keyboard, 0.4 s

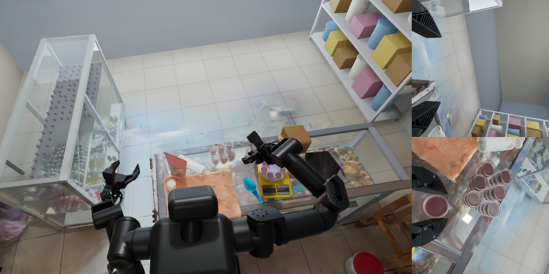R 207 1214 663, -35 86 38, 73 0 68, 43. L -423 1190 631, 20 27 94, 98 0 -21, 103. Camera 1328, -1 84 55, 100 1 0

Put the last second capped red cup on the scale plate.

R> d95 f9 s18 e3 x4
